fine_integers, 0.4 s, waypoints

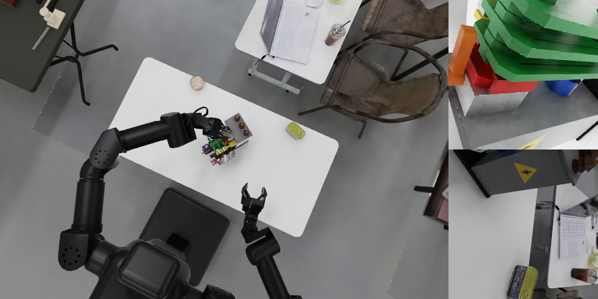R 433 -228 205, 81 18 -55, 22 -98 0, 71. L 590 -7 253, 15 -69 -70, 98 21 1, 16. Camera 423 -72 1383, 9 4 -100, 45 -89 0
43316,-22751,20456,-26655,-2965,-14342,7069,59035,-693,25347,15397,19031,-6358,1603

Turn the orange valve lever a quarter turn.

43307,-22746,20441,-26650,-2959,-14344,7030,59077,-658,25319,15385,19059,-6340,4116
